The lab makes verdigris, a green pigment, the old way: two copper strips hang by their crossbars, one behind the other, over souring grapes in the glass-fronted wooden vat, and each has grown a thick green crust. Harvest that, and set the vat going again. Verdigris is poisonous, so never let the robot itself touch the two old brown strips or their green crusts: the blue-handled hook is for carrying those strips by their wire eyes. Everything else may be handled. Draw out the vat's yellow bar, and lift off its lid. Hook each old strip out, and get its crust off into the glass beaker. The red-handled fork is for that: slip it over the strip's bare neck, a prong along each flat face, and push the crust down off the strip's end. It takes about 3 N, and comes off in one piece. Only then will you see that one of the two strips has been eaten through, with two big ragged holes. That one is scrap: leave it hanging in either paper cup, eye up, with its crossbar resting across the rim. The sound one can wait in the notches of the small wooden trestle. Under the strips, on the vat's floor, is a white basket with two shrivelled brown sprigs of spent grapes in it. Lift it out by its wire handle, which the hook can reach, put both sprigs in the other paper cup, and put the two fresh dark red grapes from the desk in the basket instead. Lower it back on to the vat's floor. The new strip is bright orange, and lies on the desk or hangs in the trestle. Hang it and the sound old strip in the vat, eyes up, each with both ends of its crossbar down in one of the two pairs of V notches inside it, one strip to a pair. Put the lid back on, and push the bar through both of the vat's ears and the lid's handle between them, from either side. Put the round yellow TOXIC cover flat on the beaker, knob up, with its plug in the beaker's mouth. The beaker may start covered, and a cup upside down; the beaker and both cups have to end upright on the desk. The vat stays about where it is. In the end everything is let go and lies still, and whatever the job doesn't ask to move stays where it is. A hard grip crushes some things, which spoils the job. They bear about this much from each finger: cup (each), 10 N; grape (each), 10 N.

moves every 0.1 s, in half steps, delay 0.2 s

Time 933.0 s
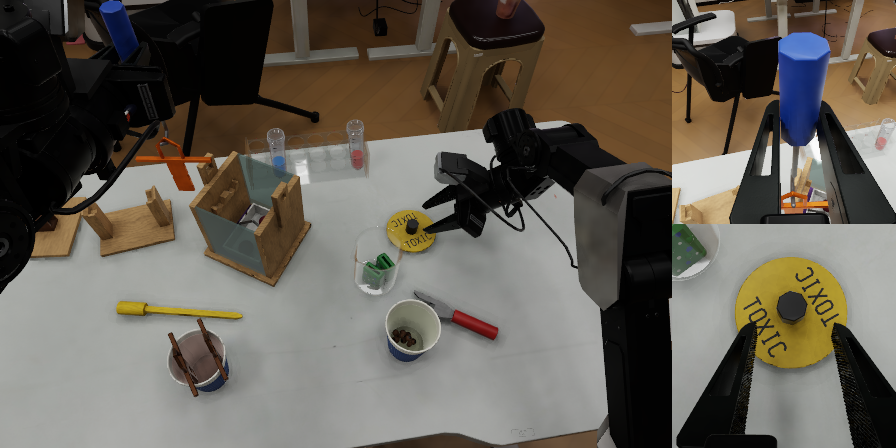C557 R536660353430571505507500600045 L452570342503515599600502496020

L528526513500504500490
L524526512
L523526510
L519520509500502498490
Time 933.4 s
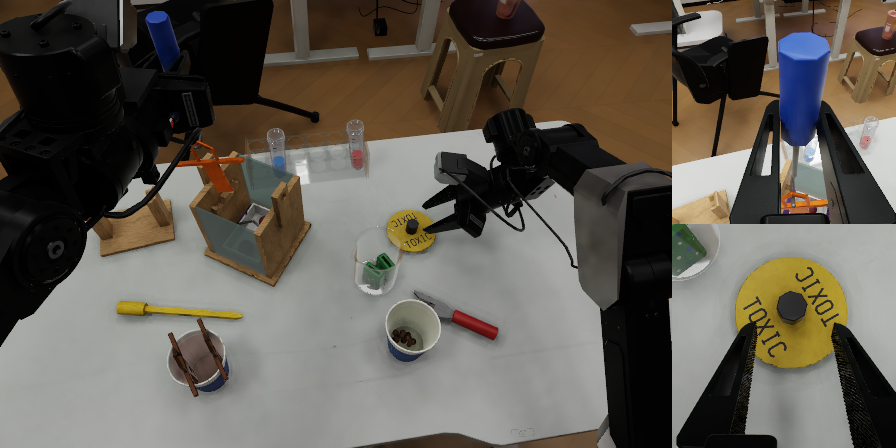C557 R536660353430571505507500600045 L459575345506515599600502494020

L515514507
L511512506
L511512506
L511512506
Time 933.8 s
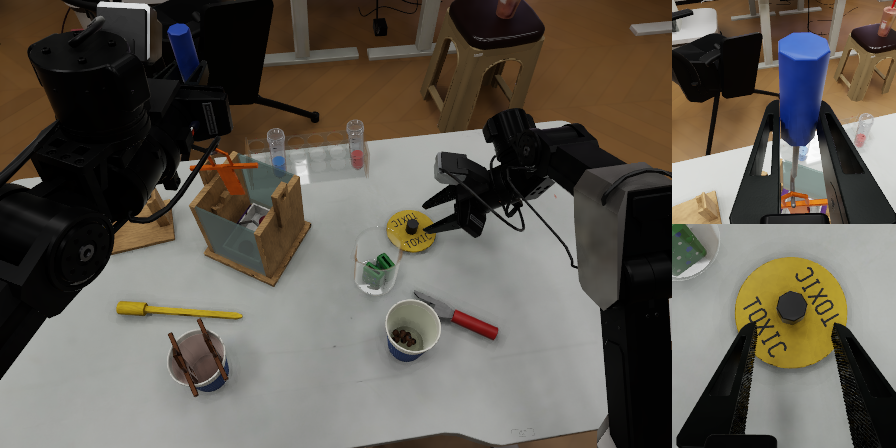C557 R536660353430571505507500600045 L461578346507515599600501493020

L511512506500502500490
L510510504
L506506503
hold
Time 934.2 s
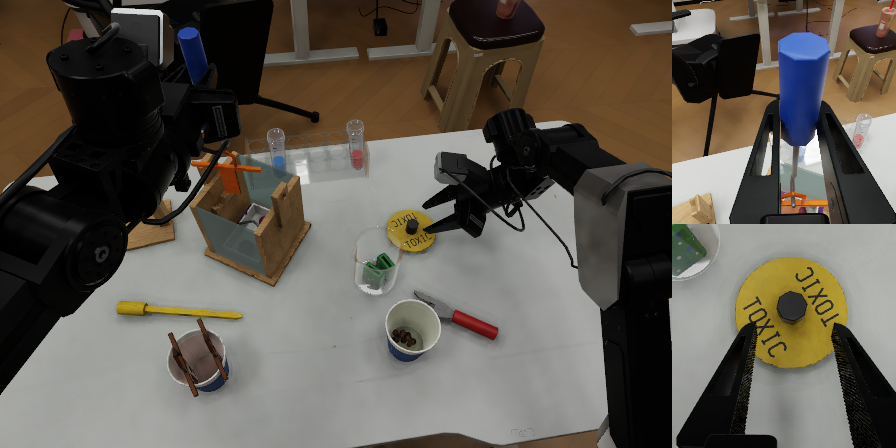C557 R536660353430571505507500600045 L463580347507514599600501493020

hold
hold
hold
hold
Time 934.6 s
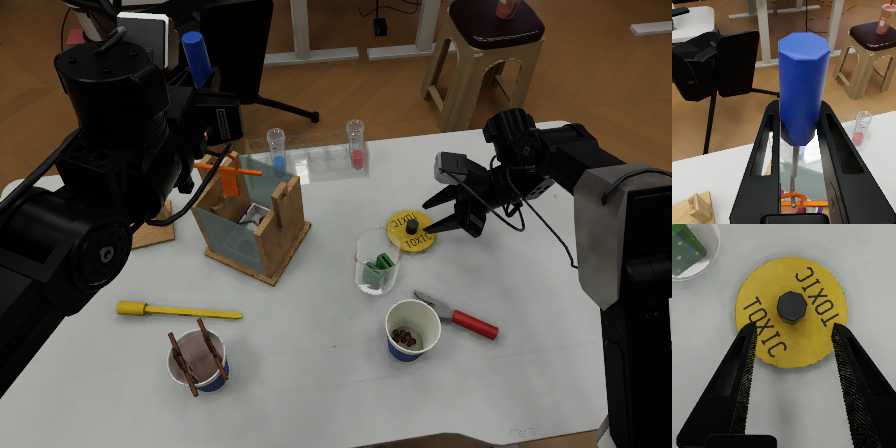C557 R536660353430571505507500600045 L463580347507515599600501493020

hold
hold
hold
hold
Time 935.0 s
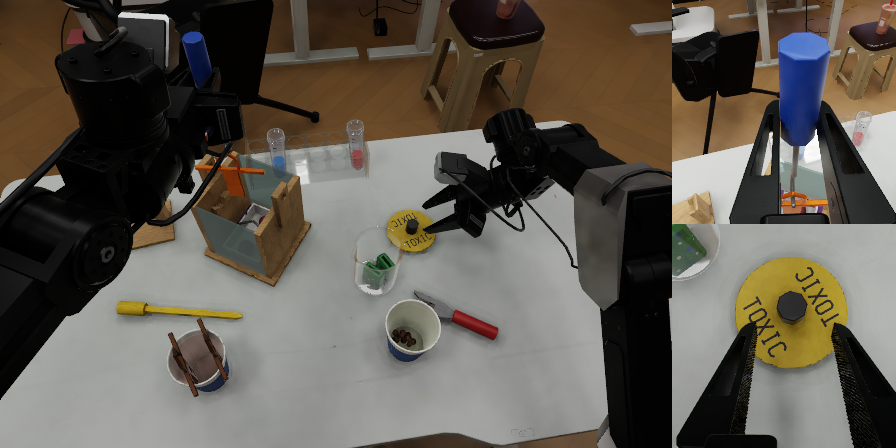C557 R536660353430571505507500600045 L463580347507515599600501493020

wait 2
R490512500 L500530498
R478528500 L500560498
R480528497 L498564498
R475530494 L498568498494500501490
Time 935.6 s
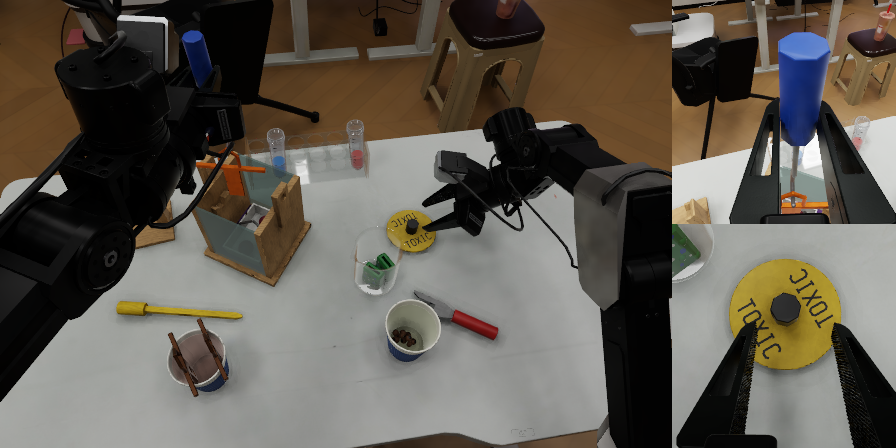C557 R535661354429570507508499600045 L463583347508512599600500492020

R472534497 L498566498
R476532496 L499554496
R489520494498498500460 L501546496496514499490
R496508497498498500460 L501534496498528498490
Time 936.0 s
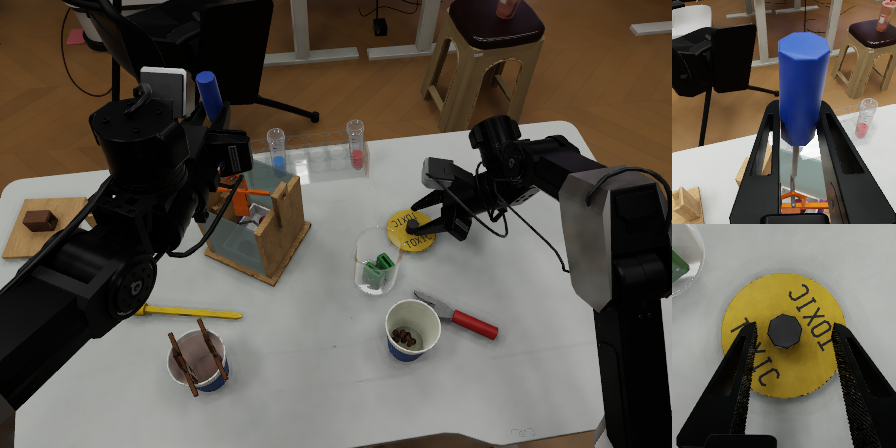C557 R530665354429570506508499600045 L463596347508515599600501492020

R498504498500498500470 L490526498500532500490
R500506498498500500480 L488524498500534502490
R500506498498500500480 L490528498500528502490
R498504500500500498480 L488532500500520502490
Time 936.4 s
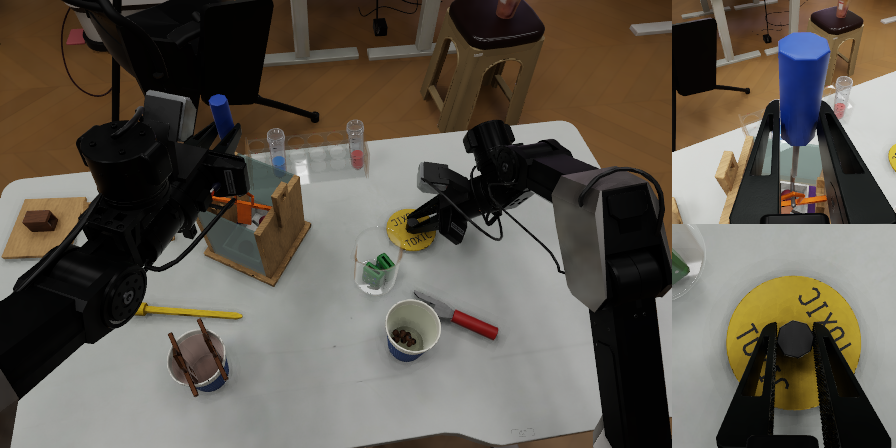C557 R530666353429570506507499600021 L466601346535514592593499464020

R498504500 L492538501498510502490
L491542503
R505474495500502500490 L496540501
R510444490 L496538499
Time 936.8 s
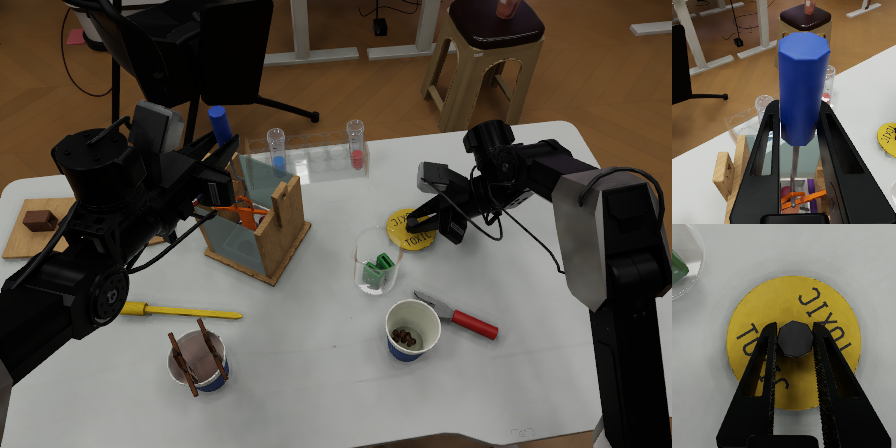C557 R530666353429570506507499600021 L465605346542513590591499458020

R510442490500504502490 L496530499
R518434489503508505490 L496518499
R530436477501512506490 L496510499
R535436472501514506490 L496506499
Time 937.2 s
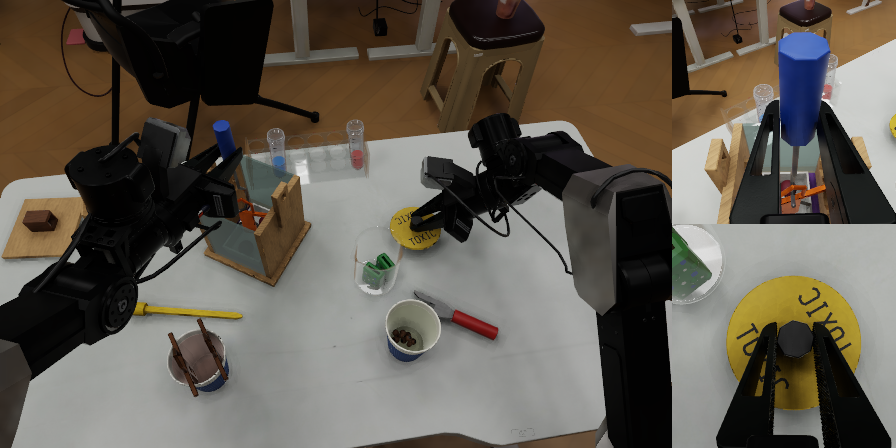C557 R532658351429570507510500600021 L465611346542514590591499458020

R533432473501514504490 L496506499
R531430471501512506490 L496506499
R529432474501512506490 L496506499
R516430476501510504490 L500504510
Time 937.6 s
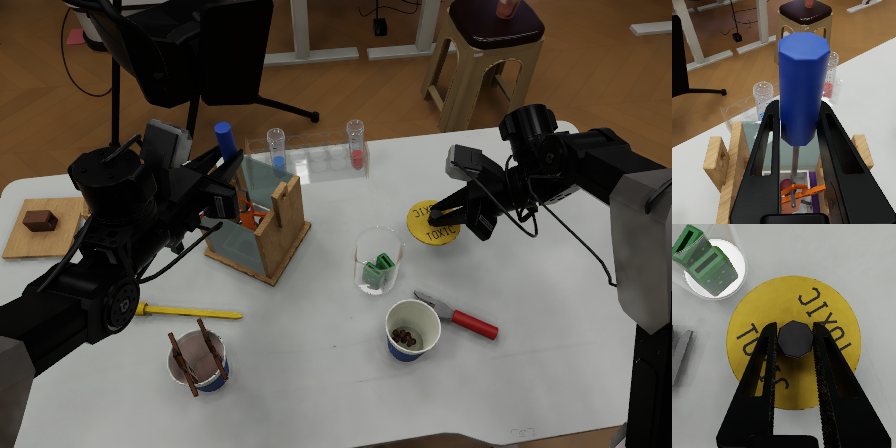C557 R539645345428568514520501598021 L465611346542514590591499458020

R504424476501508504490 L505504519
R499428480501506504490 L506498521
R470448483504498501490 L510500524
R440470482504490499490 L512498524
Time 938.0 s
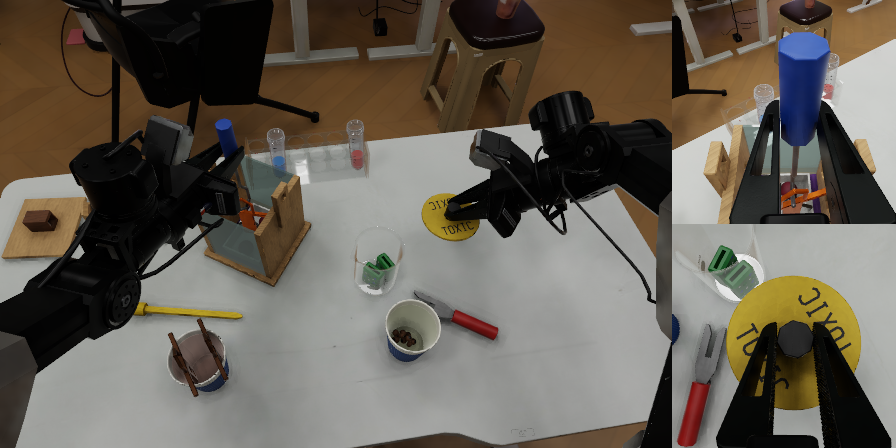C557 R540633341427566517525503597021 L466611349542514590591499458020

R433482478502486498490 L510498522
R437502477500484498490 L508498512
R437520475501482496490 L503498505
R440526473501482496490
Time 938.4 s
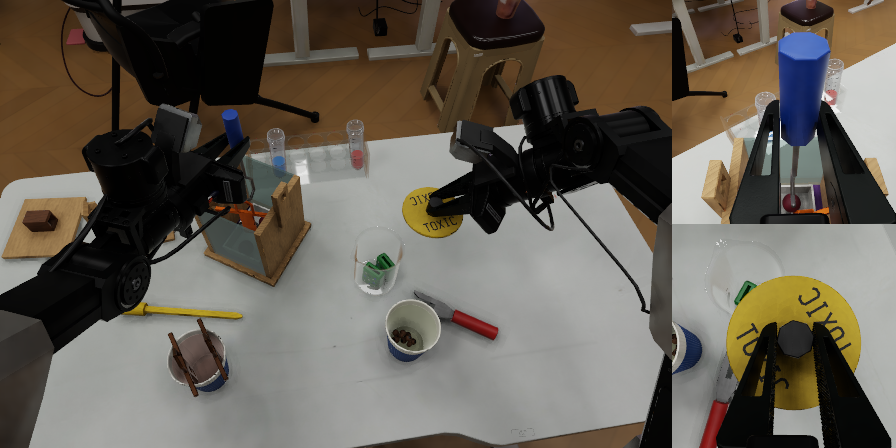C557 R530630337427567512517501598021 L467611352541515590591499458020

R438526471501482496490 L502484500
R444524472501484496490 L502474500
R452524474501484496490 L502468500
R463520479500488498490 L502470500
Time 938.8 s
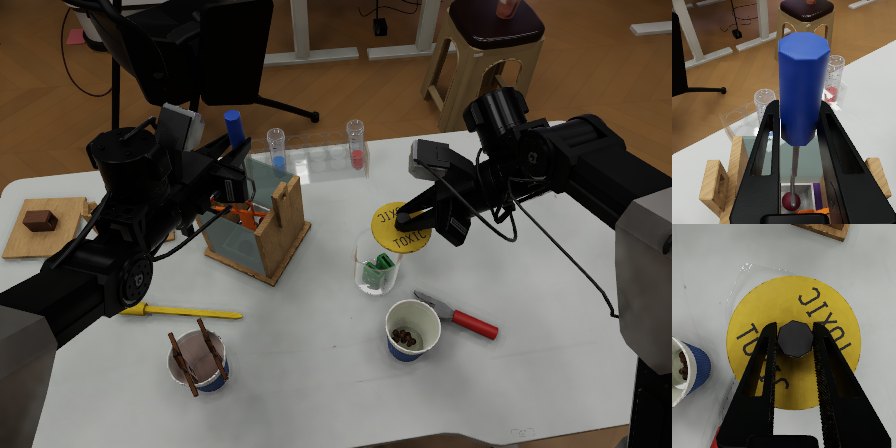C557 R517636332428569503505500600021 L467610353541516590591499458020

R479508490500494500490 L502470500
R492500497 L502468500
L502468500
L502472500
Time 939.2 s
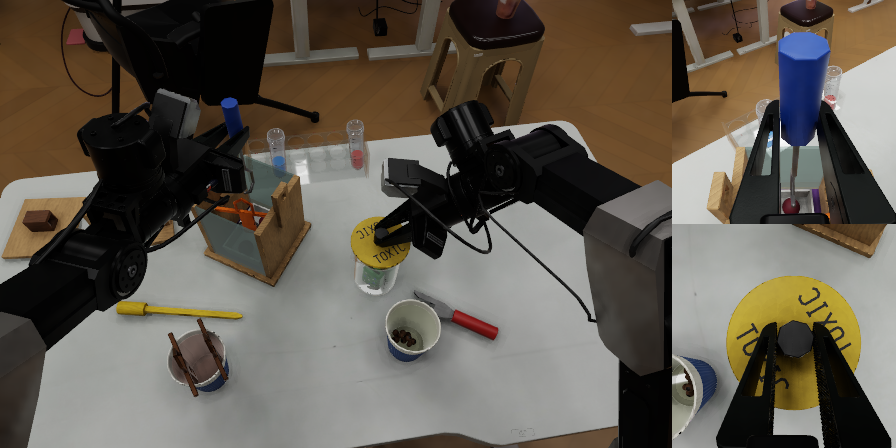C557 R513639330429570500501501600021 L467606353541516590591499458020

L502476498
L500478498
L500478498
L500478500
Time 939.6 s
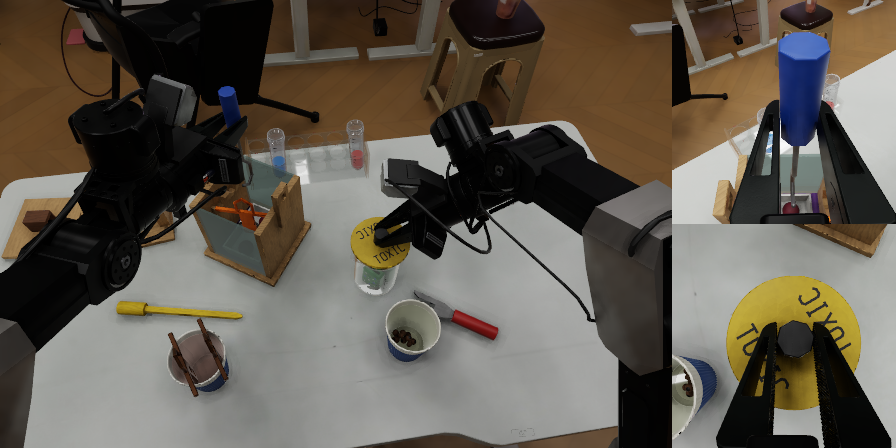C557 R513639330429570500501501600021 L467602353541515590591499458020

L502484500
L502490500
L500494500
L500496500
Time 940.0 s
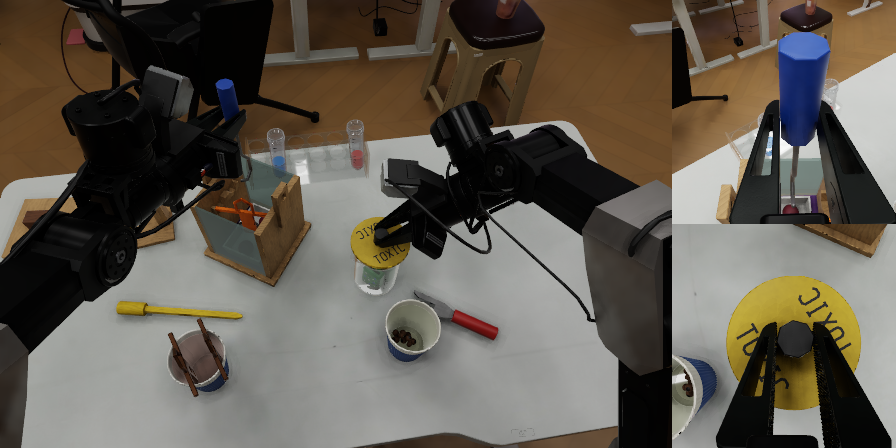C557 R513639330429570500501501600021 L467600353541515590591499458020

hold
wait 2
L500526498
L498554498
L498570498
